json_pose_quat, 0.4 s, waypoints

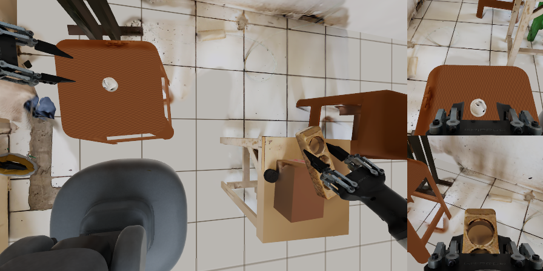R 262 -537 677, 62 26 -74, 39 -92 0, 50. L 440 13 600, 5 -64 -77, -100 -9 0, 50. Camera 296 -199 1011, 0 -20 -98, 0 -98 20
{"right": {"position": [0.262, -0.537, 0.677], "rotation": [0.072, -0.914, -0.186, -0.352], "gripper": 0.050}, "left": {"position": [0.440, 0.013, 0.600], "rotation": [0.233, 0.693, -0.635, 0.251], "gripper": 0.050}}

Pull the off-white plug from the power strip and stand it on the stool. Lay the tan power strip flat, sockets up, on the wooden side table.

{"right": {"position": [0.191, -0.675, 0.669], "rotation": [0.015, -0.933, -0.041, -0.359], "gripper": 0.007}, "left": {"position": [0.439, 0.013, 0.600], "rotation": [0.233, 0.693, -0.634, 0.250]}}
